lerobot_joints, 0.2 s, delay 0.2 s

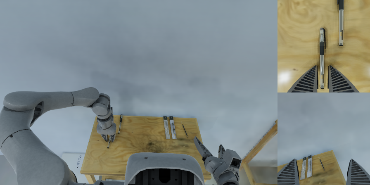R joints -122 14 14 -167 21 -29 9, 350 -283 206, 93 -3 -37, -13 -96 -25, 119. L joints -44 53 121 -100 -150 38 52, 458 221 19, 5 0 -100, -5 -100 0, 24. Camera -91 42 946, 72 2 -69, 4 -100 2
{"right_j1.pos": -121.9, "right_j2.pos": 14.0, "right_j3.pos": 14.4, "right_j4.pos": -166.6, "right_j5.pos": 20.6, "right_j6.pos": -28.7, "right_j7.pos": 8.9, "right_grip.pos": 99, "left_j1.pos": -44.5, "left_j2.pos": 52.9, "left_j3.pos": 120.8, "left_j4.pos": -100.3, "left_j5.pos": -149.5, "left_j6.pos": 37.6, "left_j7.pos": 51.7, "left_grip.pos": 20}

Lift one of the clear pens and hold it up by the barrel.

{"right_j1.pos": -121.9, "right_j2.pos": 14.0, "right_j3.pos": 14.4, "right_j4.pos": -166.6, "right_j5.pos": 20.6, "right_j6.pos": -28.7, "right_j7.pos": 8.9, "right_grip.pos": 99, "left_j1.pos": -44.5, "left_j2.pos": 52.5, "left_j3.pos": 120.8, "left_j4.pos": -100.0, "left_j5.pos": -149.6, "left_j6.pos": 37.6, "left_j7.pos": 52.0, "left_grip.pos": 20}
